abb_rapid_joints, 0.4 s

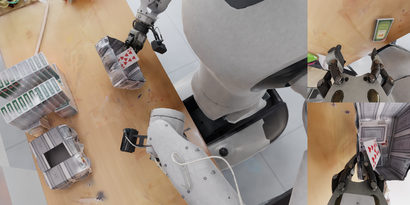R joints -153 -50 105 -120 -141 5 -18, 200 -275 66, 72 47 -51, 57 2 82, 7. L joints 8 -51 12 -120 4 44 -66, 250 96 111, -4 -6 -100, -61 -79 7, 81. Camera 336 195 852, -16 -31 -94, -88 47 0
T_ROB_R: MoveAbsJ [-153.4,-50.3,105.4,-119.6,-141.3,5.4,-18.4], vmax, fine, tool0;
T_ROB_R: g_MoveTo 7.0;
T_ROB_L: MoveAbsJ [8.3,-51.4,11.9,-120.3,3.9,43.6,-65.8], vmax, fine, tool0;
T_ROB_L: g_MoveTo 81.2;

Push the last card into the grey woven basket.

T_ROB_R: MoveAbsJ [-153.1,-50.5,105.2,-119.4,-141.6,5.5,-18.2], vmax, fine, tool0;
T_ROB_R: g_MoveTo 0.0;
T_ROB_L: g_MoveTo 82.3;
